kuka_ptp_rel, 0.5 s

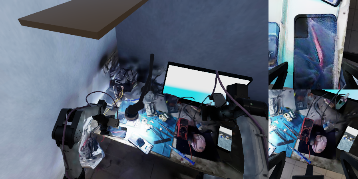R joints -13 74 90 -79 -6 -11, 272 -352 317, 47 0 -88, -1 -100 -1, 90. L joints -8 115 70 -45 27 91, 330 184 35, -7 -45 -89, -99 16 0, 89. Camera -95 20 879, 69 2 -72, 2 -100 -1

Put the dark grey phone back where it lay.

L: PTP_REL {A1 0.02, A2 0.94, A3 -0.89, A4 1.77, A5 0.00, A6 0.02}
L: GRIP(89.1)
